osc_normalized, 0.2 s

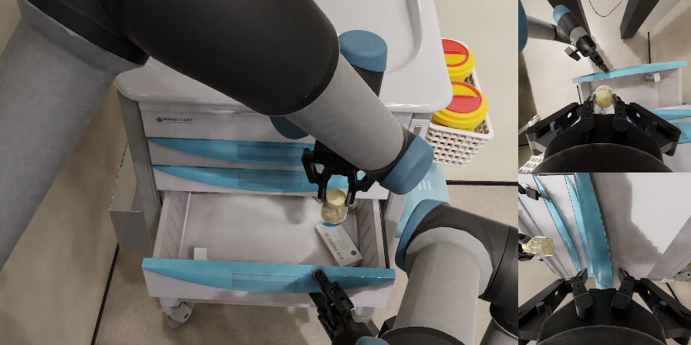R 466 -86 -296, 86 50 4, 4 2 -100, 62. L 536 -104 -106, -11 2 -99, 15 99 0, 34. Camera -126 7 703, 66 2 -75, 5 -100 1

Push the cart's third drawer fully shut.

[0.178, -0.002, -0.001, 0.000, 0.000, 0.000, -0.45, 0.008, -0.046, 0.328, 0.004, -0.005, -0.113, 1.00]
